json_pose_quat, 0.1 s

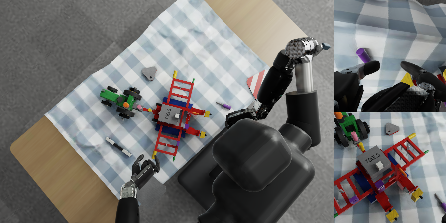R 158 -136 57, 41 13 -90, -17 98 6, 32, tips 17 23 145, -1 79 140, -2 40 81, -17 39 79, -33 39 78. L 283 225 90, 42 -54 -73, -72 -69 9, 45, tips 7 18 147, 22 86 138, 14 40 79, 28 40 75, 44 41 72. Camera 292 112 1104, 7 -7 -99, -70 -72 0
{"right": {"position": [0.158, -0.136, 0.057], "rotation": [0.216, -0.077, 0.972, 0.047], "gripper": 0.032, "thumb": [0.017, 0.023, 0.145], "index": [-0.001, 0.079, 0.140], "middle": [-0.002, 0.040, 0.081], "ring": [-0.017, 0.039, 0.079], "little": [-0.033, 0.039, 0.078]}, "left": {"position": [0.283, 0.225, 0.090], "rotation": [0.180, 0.861, -0.353, 0.319], "gripper": 0.045, "thumb": [0.007, 0.018, 0.147], "index": [0.022, 0.086, 0.138], "middle": [0.014, 0.040, 0.079], "ring": [0.028, 0.040, 0.075], "little": [0.044, 0.041, 0.072]}}

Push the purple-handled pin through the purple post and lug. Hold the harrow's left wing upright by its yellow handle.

{"right": {"position": [0.157, -0.140, 0.056], "rotation": [0.233, -0.096, 0.967, 0.044], "gripper": 0.039, "thumb": [0.017, 0.024, 0.145], "index": [-0.001, 0.078, 0.139]}, "left": {"position": [0.280, 0.222, 0.089], "rotation": [0.179, 0.852, -0.378, 0.313], "gripper": 0.043}}
